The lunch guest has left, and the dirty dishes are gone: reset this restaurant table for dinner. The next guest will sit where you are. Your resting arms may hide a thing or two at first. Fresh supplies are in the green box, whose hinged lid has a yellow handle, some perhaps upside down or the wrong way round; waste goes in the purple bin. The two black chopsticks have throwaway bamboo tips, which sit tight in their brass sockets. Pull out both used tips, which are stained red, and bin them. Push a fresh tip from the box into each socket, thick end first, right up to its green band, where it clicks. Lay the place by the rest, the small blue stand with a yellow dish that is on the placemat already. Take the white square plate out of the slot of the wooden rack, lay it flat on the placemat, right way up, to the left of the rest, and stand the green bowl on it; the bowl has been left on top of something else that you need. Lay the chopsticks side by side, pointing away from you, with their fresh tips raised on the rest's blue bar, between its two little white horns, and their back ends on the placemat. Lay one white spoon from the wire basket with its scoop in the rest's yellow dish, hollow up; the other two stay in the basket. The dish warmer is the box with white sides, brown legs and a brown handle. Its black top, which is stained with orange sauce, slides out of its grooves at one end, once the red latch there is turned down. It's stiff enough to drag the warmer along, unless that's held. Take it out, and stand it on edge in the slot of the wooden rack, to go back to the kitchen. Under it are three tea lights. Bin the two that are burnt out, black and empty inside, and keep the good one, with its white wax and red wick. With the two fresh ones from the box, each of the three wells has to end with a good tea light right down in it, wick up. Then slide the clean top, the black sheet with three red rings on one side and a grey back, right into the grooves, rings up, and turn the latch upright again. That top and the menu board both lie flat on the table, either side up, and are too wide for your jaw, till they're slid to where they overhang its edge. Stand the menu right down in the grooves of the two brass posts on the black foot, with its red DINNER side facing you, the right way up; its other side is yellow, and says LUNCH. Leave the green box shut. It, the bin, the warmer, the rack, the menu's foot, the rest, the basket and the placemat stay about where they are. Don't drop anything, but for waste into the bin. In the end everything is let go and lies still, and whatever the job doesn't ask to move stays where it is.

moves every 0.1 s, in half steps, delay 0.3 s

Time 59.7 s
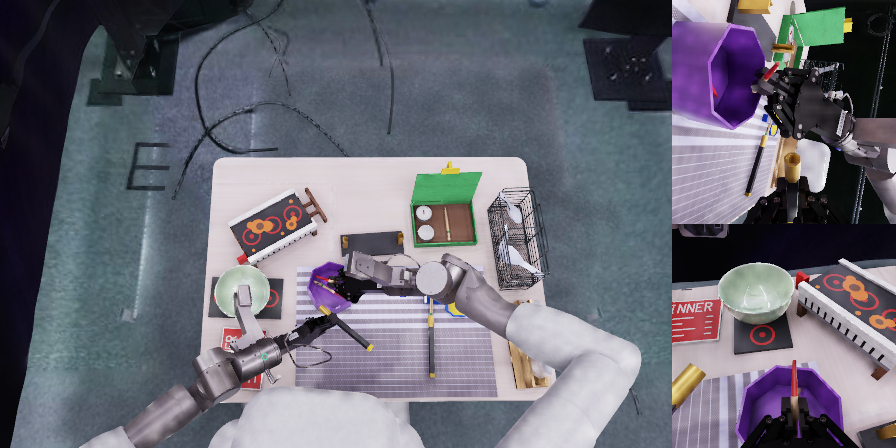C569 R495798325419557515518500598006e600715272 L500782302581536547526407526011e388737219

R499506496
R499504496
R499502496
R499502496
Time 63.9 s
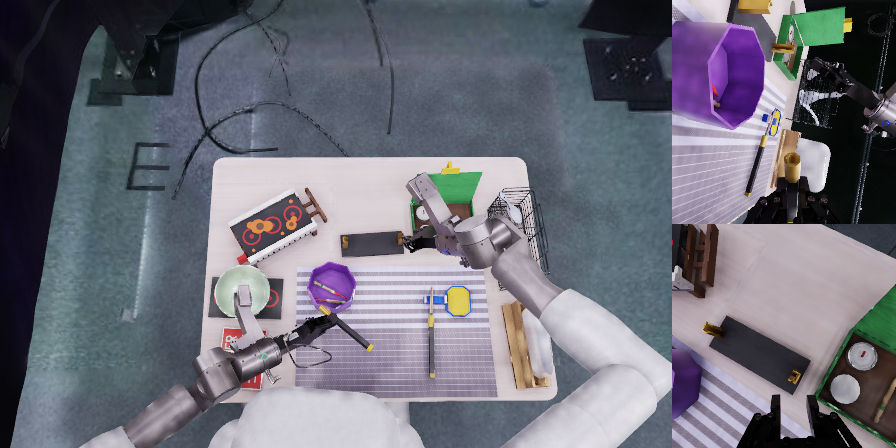C569 R550794357476590537592509539024e606710268 L500782302581536547526407526011e388737219

R554538527497534492500
R535528519499522496500
R522518511500514498500
R515512504498508498500
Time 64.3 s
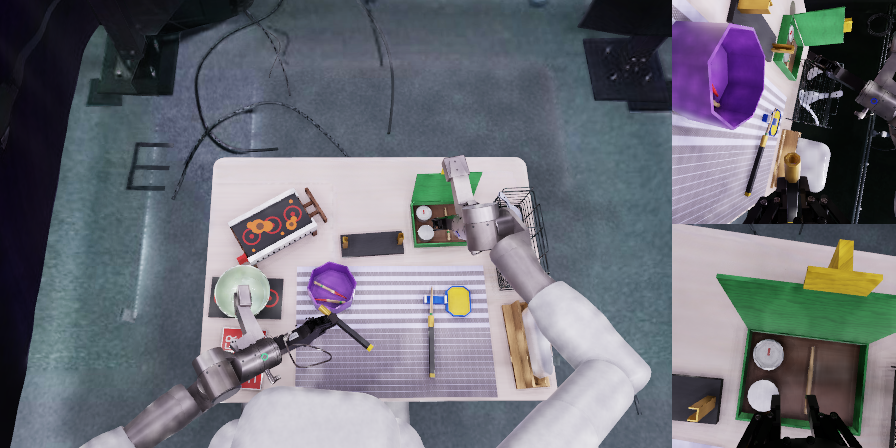C569 R565801365495592539599501511024e602715270 L500782302581536547526407526011e388737219

R504506501
hold
hold
hold
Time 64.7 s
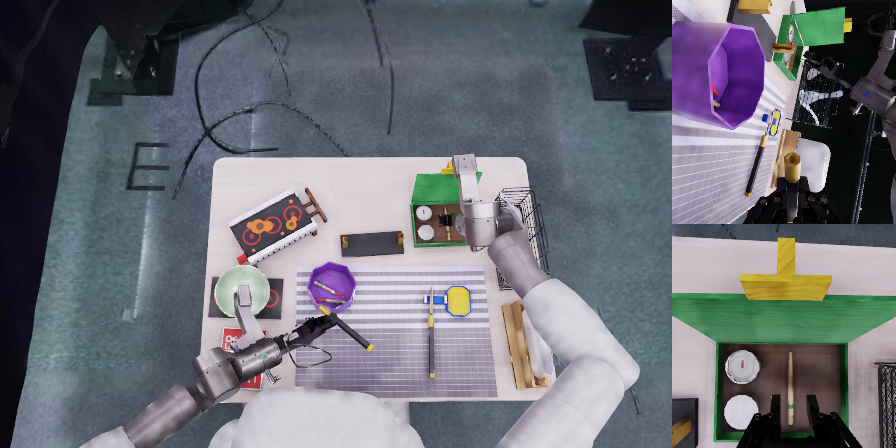C569 R568803366499592539600500505024e600717271 L500782302581536547526407526011e388737219

hold
R500506500
R500512500
R500514500
R500518498500500500490
R500520498500500500490
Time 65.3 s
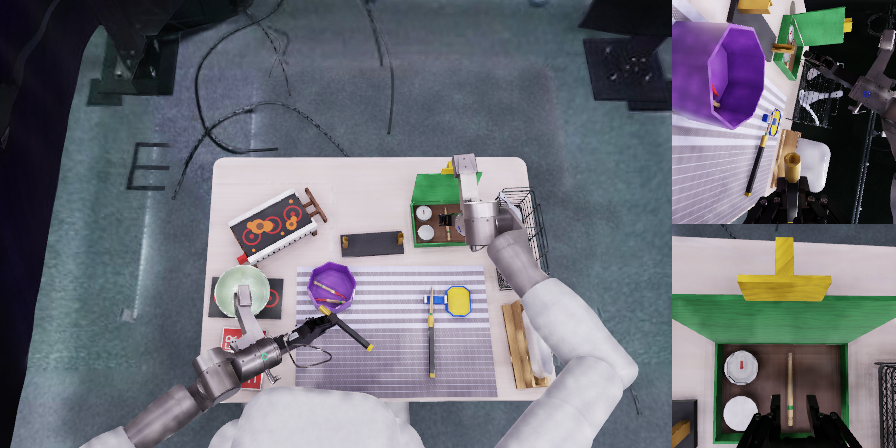C569 R568804367498592539600500504024e599717271 L500782302581536547526407526011e388737219

R499520496500500500493
R497518496
R497518496
R499518496
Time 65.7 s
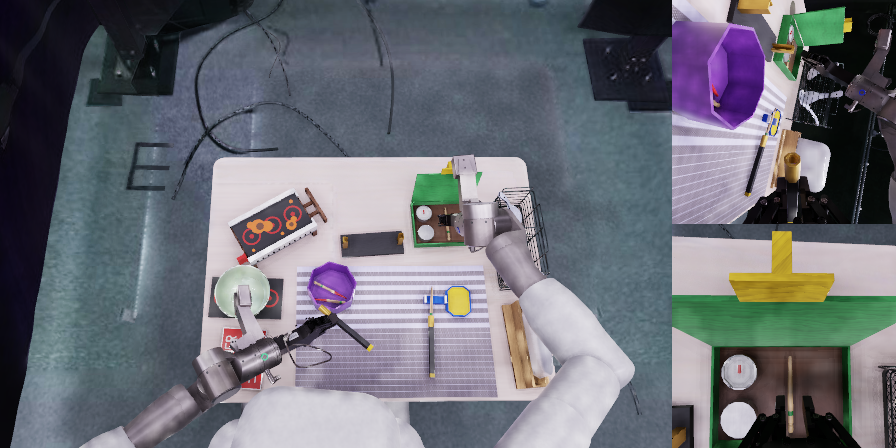C569 R568807367498592540600500504014e598718272 L500782302581536547526407526011e388737219

R499518496
R499520496
R499514496
R499514496
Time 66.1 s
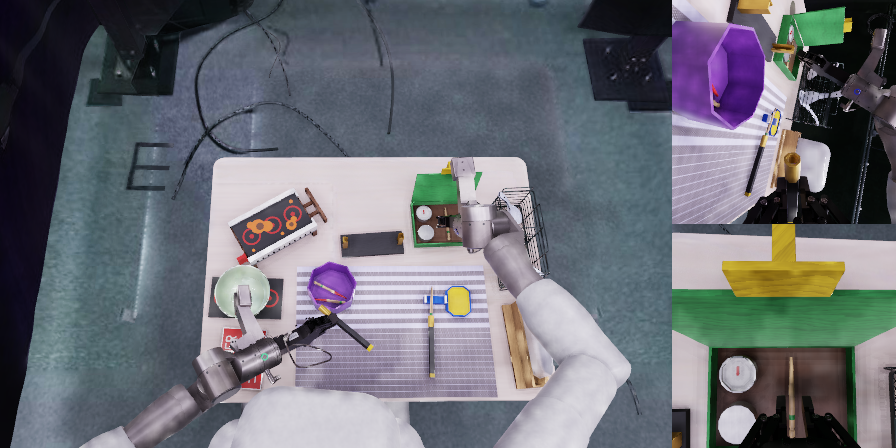C569 R568809368498592540600500504014e597719272 L500782302581536547526407526011e388737219

R499516496
R499514496
R499516496
R499516496
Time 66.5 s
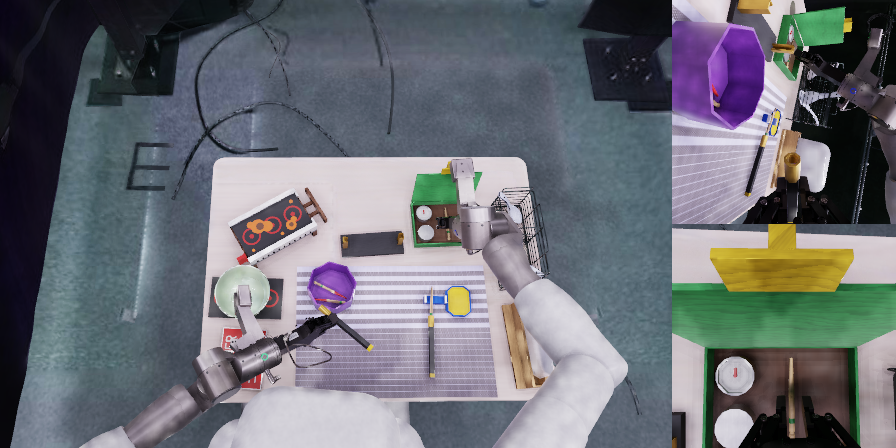C569 R568811368498592540600500504014e596720272 L500782302581536547526407526011e388737219

R499514494
R499516496
R499518496
R499514494
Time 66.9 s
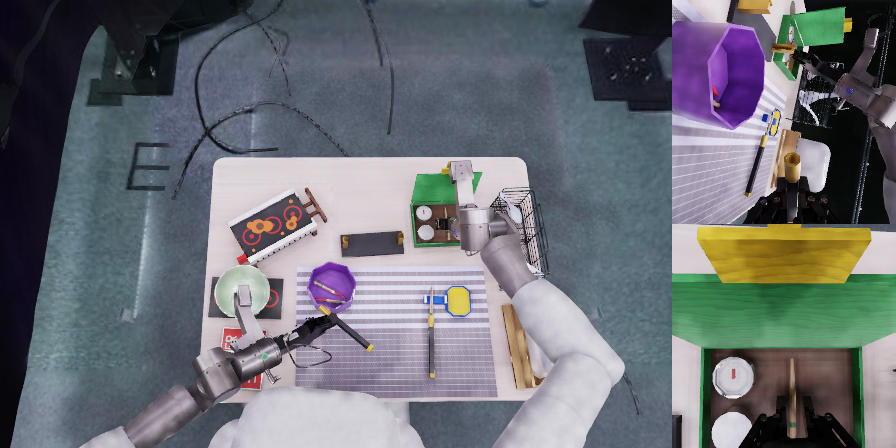C569 R568813367498592540600500504014e596720273 L500782302581536547526407526011e388737219

R499514496
R500514498
R500500500
R500500500
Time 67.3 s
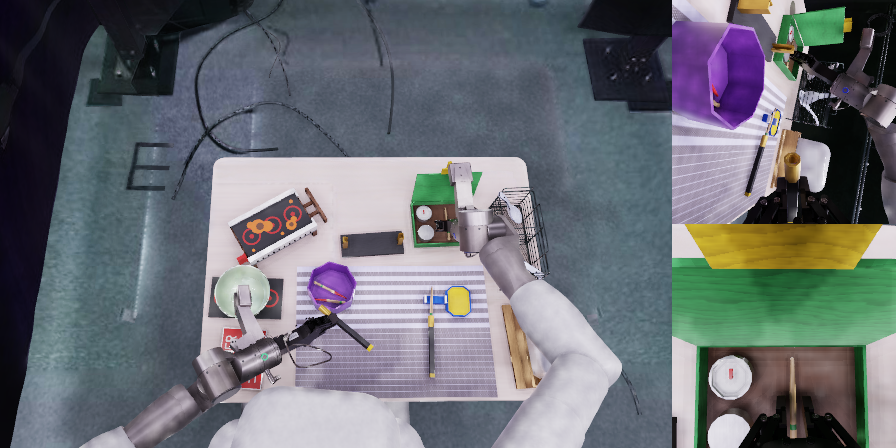C569 R568815368498592540600500504014e595721273 L500782302581536547526407526011e388737219

hold
hold
hold
hold
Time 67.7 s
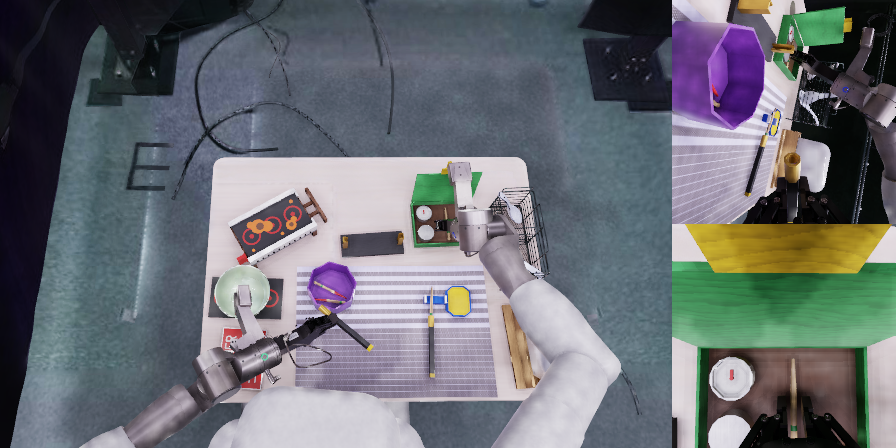C569 R568815368498592540600500504013e595721273 L500782302581536547526407526011e388737219

R500504500502500500487
R500506500502500500487
R499506496500500500494
R499506496
R499506496
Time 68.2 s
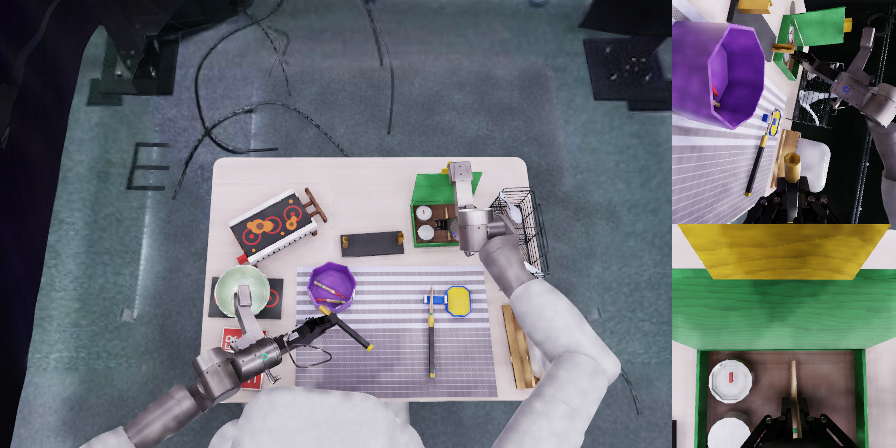C569 R568815368499591541600500504005e595721273 L500782302581536547526407526011e388737219

R499506496
R499506494
R499506494
R499506496
R499506496
R499484494
R499460492
R467442478495490507496
R437434466491482511496
R405444455490476516496
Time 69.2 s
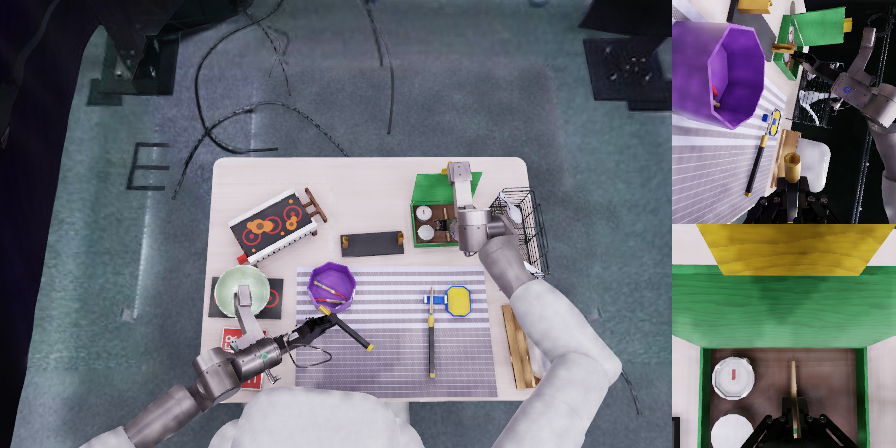C569 R566811366497592539600501505005e597719272 L500782302581536547526407526011e388737219

R392456450488472518496
R383466444487470520496
R383466445489470520496
R379466442489470520496
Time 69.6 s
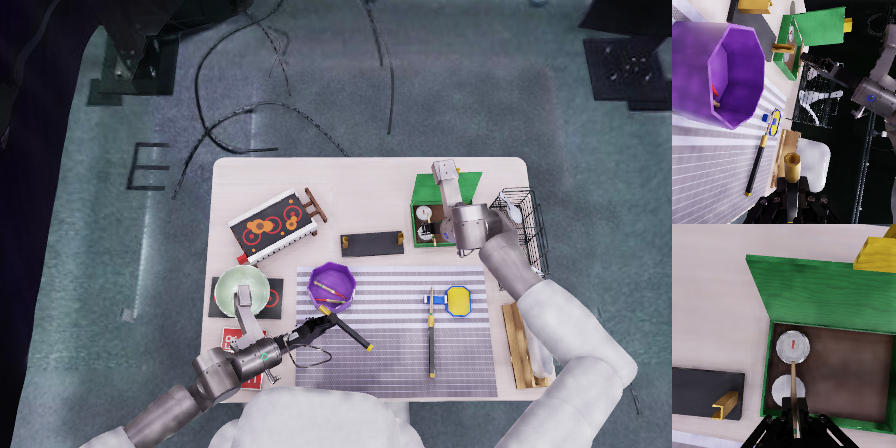C569 R549802357483594530597512520005e599717272 L500782302581536547526407526011e388737219

R379466442489470522496
R379466442491470523496
R381468442493470521496
R381468440493470521496
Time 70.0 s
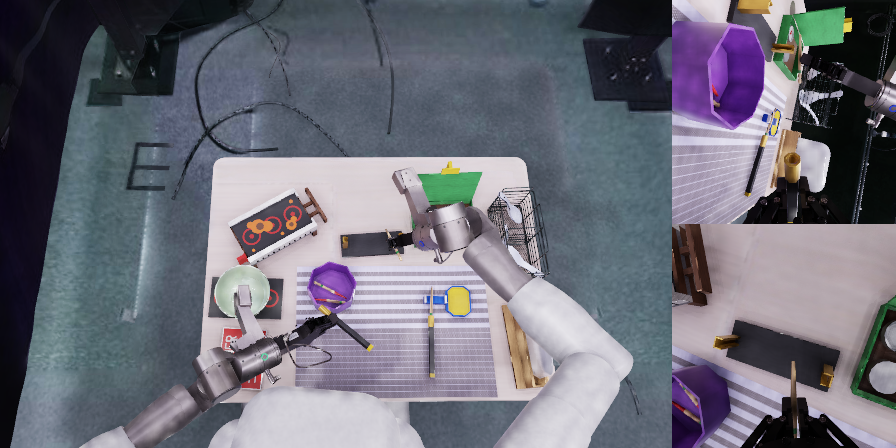C569 R522794344461591514587530540005e596717274 L500782302581536547526407526011e388737219

R381468440493470523496
R383468442493472525496e470496528
R383468442493472525496e466494531
R398472448495474523496
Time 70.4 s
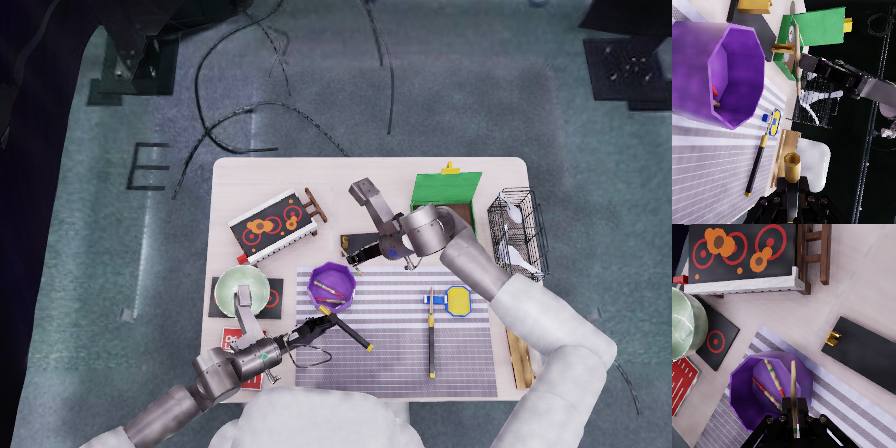C569 R501788333447585501572544553005e592718278 L500782302581536547526407526011e388737219

R411476456497478521496
R454488462498488512496
R489494467499494506496
R509502477e520484497
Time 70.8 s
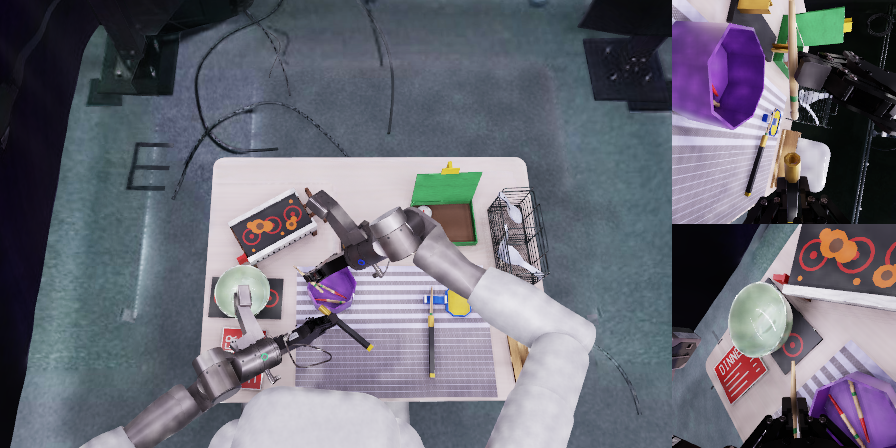C569 R479782322434574487553558562005e587718282 L500782302581536547526407526011e388737219

R514504484e518480501
R514502496
R506500501
hold
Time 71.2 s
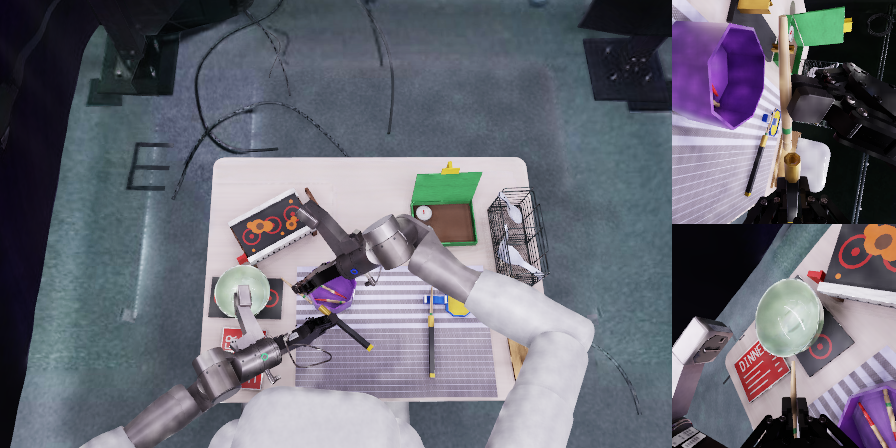C569 R479782317433572485549559563005e587717282 L500782302581536547526407526011e388737219

hold
R508498499
R512496498502502502496
R510496499
R509500495
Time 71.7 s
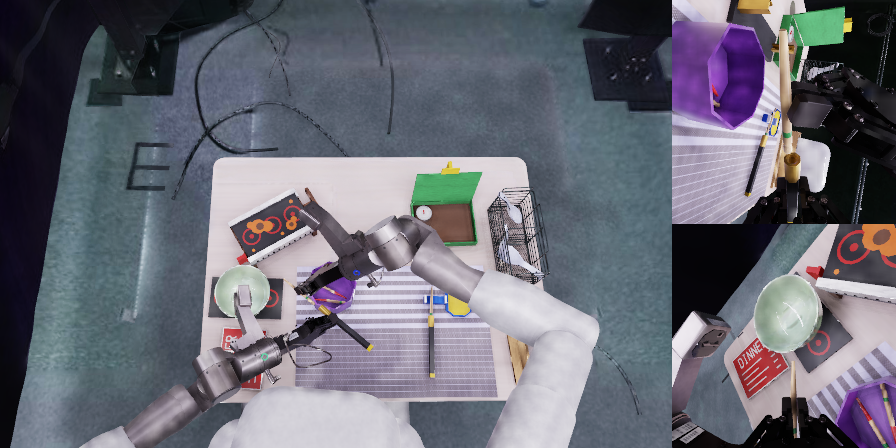C569 R479782317433572485550559564005e588716282 L500782302581536547526407526011e388737219

R509502495
R511502492e512486498
R511502492e512484500
R513502492
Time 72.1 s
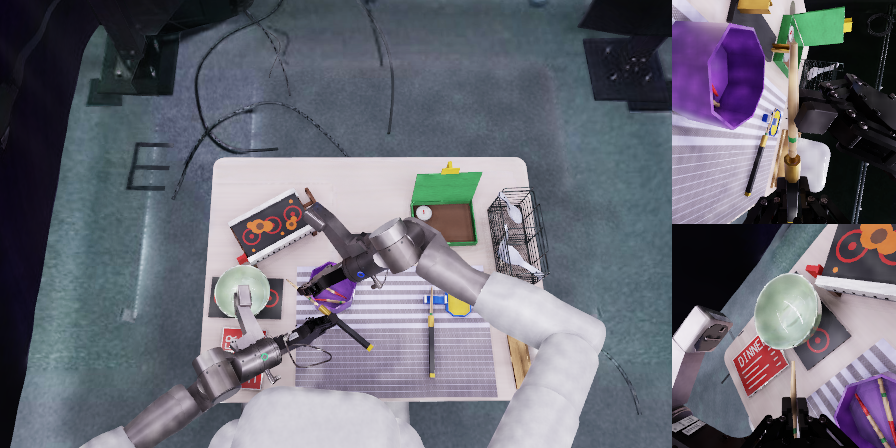C569 R481781316432572486549559564005e591715281 L500782302581536547526407526011e388737219

R513502492
R511502492
R511502492
R511502490
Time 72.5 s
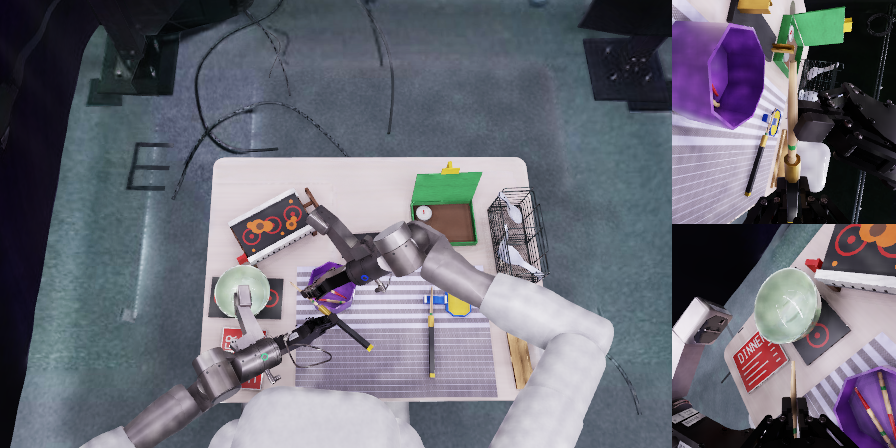C569 R483781315432572486549559564005e593714280 L500782302581536547526407526011e388737219

R513504490
R514506488
R514506488 L496502503
R511506490 L496502503
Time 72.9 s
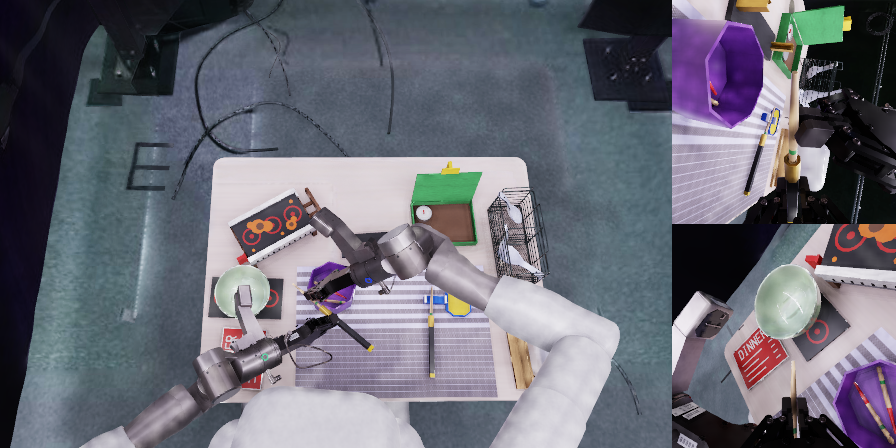C569 R484781314432572487549559564005e594713279 L500782302581535546526407525011e388737219

R507506493 L496502503
R505506495
R505506495
R505506495
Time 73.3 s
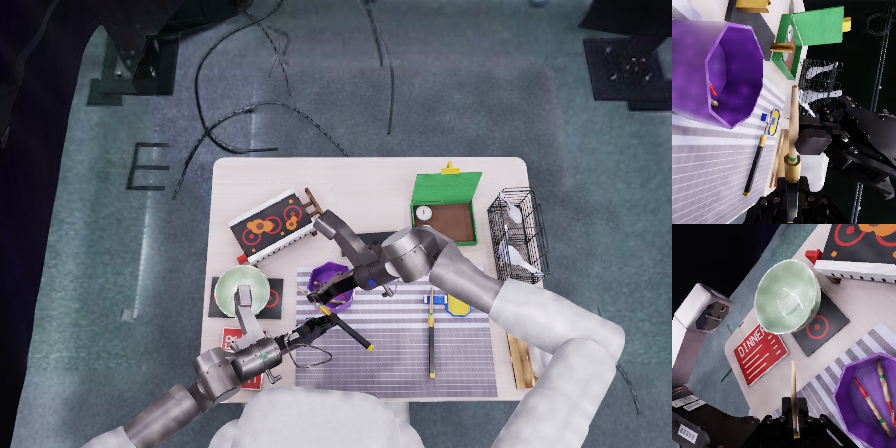C569 R486781313432572487549559564005e595713278 L500782302581535546526407526011e388737219

R505506495
R505504495
R503504495
R503504495
R503504495498500498521
R503504495498500498521
R502504498500502500516
L503498495
L503498495
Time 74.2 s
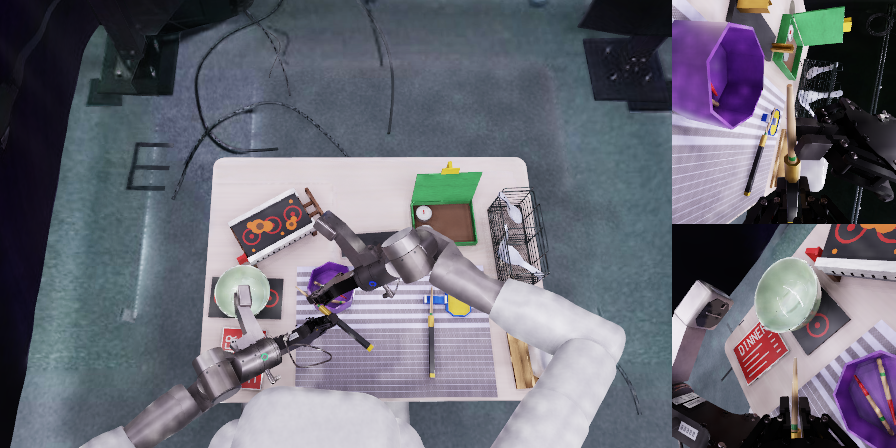C569 R486781312432572486550559564023e596713278 L499783303581536547526407526011e388737219

L503498495
L503498495
L504498497
hold
